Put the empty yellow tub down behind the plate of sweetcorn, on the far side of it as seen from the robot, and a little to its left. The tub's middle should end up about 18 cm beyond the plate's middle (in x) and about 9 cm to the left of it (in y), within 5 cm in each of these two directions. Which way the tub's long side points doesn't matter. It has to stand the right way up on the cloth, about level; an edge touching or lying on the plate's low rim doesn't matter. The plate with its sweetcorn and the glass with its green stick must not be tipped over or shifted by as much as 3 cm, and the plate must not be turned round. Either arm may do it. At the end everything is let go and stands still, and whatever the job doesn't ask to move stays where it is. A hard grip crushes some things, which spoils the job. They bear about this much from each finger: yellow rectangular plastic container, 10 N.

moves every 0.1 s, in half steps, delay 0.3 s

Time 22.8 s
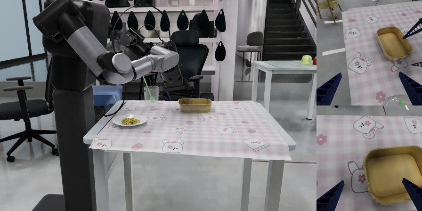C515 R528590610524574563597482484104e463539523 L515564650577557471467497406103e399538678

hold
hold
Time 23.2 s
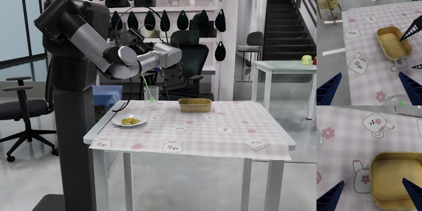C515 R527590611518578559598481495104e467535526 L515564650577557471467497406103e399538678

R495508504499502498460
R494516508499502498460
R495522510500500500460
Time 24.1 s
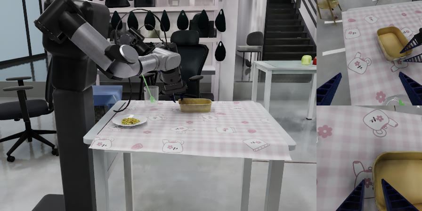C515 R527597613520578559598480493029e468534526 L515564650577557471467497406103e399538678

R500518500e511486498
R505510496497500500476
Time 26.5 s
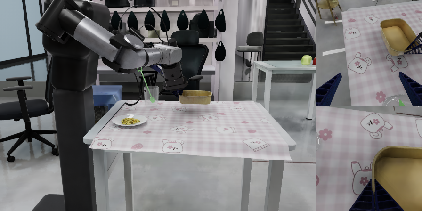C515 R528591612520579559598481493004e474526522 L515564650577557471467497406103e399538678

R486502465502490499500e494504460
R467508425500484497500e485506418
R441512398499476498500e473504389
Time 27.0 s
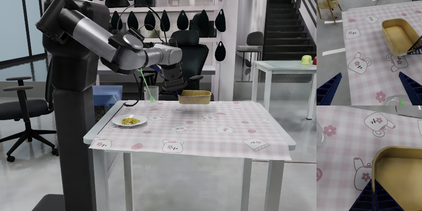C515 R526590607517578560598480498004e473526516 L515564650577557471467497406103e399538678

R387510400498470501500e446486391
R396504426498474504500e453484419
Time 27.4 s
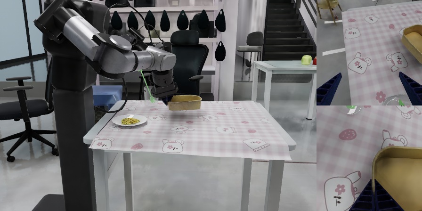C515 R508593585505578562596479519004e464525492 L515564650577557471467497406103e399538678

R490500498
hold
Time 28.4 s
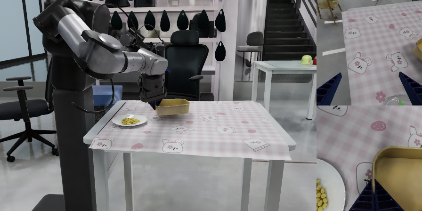C515 R497596577498578562594480528004e458525484 L515564650577557471467497406103e399538678

R503518497
R502514499
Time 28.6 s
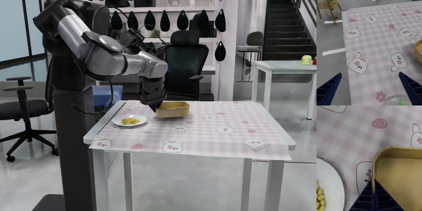C515 R496598577498578562594480528004e458525484 L515564650577557471467497406103e399538678

R501506502500500500540
R498504501498500501540
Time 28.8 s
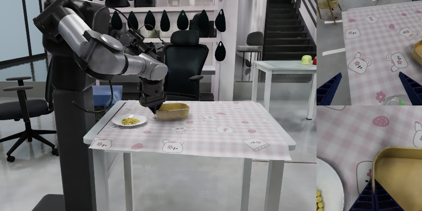C515 R496600577498578562594480528004e459525484 L515564650577557471467497406103e399538678

R497490500500500500535
R496478498500500500515e511476491
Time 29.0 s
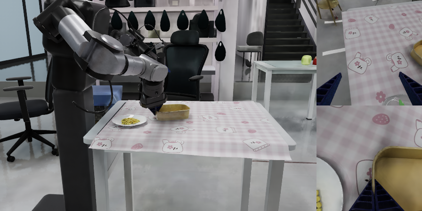C515 R497601577498578562594480528010e459525484 L515564650577557471467497406103e399538678

R497470497500500500505e511470488
R496470498
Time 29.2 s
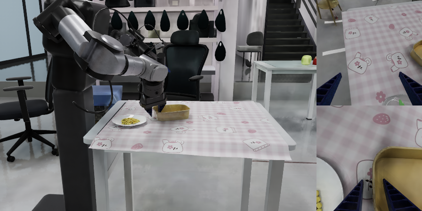C515 R496601577497578562594481528046e459524484 L515564650577557471467497406103e399538678

R494472500
R494472500
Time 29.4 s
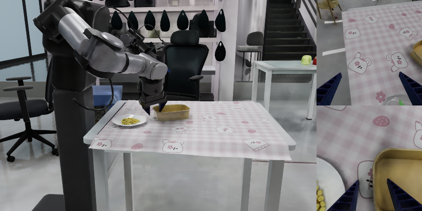C515 R496599576498578562594481528050e460522483 L515564650577557471467497406103e399538678

R497470500
R497468500
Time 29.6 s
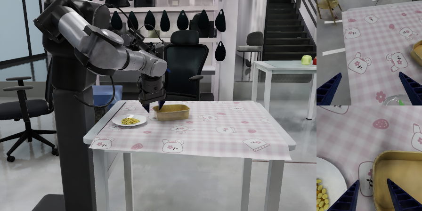C515 R495596576497579562594481528051e460520482 L515564650577557471467497406103e399538678

R499468498
R496468498e508472491
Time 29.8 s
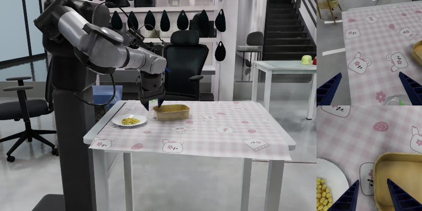C515 R495594576497579562594481528051e460519481 L515564650577557471467497406103e399538678

R496470498e506472492
R496472498
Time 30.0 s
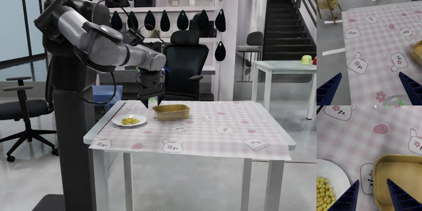C515 R494590576497579562594481528051e460517480 L515564650577557471467497406103e399538678

R497484500
R501492502
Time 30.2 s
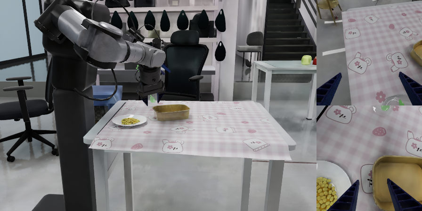C515 R494587576497578562594481528051e461515479 L515564650577557471467497406103e399538678

hold
hold
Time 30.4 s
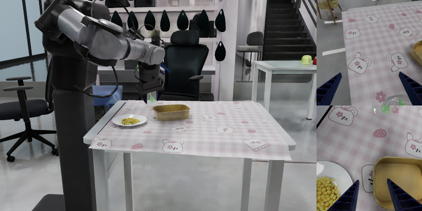C515 R493585576497579562594481528051e461513479 L515564650577557471467497406103e399538678

hold
hold
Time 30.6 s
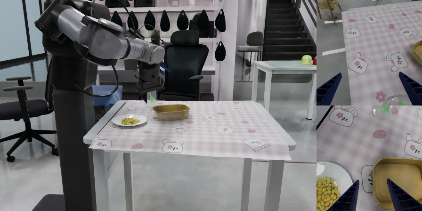C515 R493585576497578562594481528051e461513479 L515564650577557471467497406103e399538678

hold
hold
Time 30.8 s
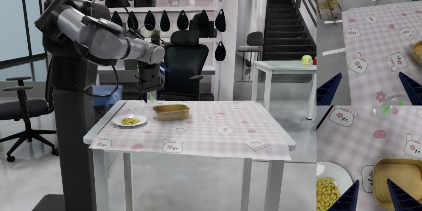C515 R493585576497578562594481528051e461513479 L515564650577557471467497406103e399538678

hold
hold
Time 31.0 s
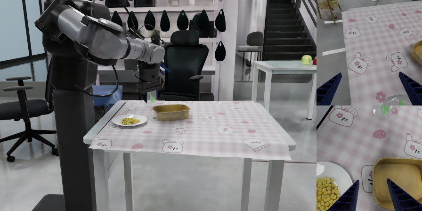C515 R493585576497578562594481528051e461513479 L515564650577557471467497406103e399538678

hold
hold
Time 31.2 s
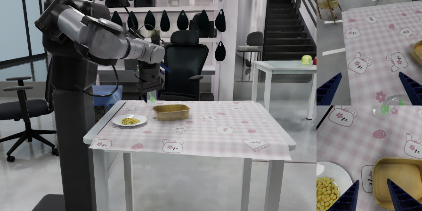C515 R493585576497578562594481528051e461513479 L515564650577557471467497406103e399538678

hold
hold
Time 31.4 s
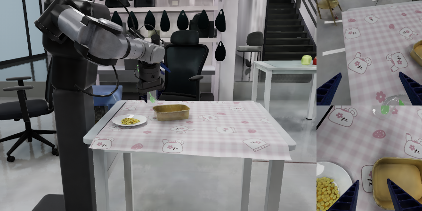C515 R493585576497578562594481528051e461513479 L515564650577557471467497406103e399538678

done
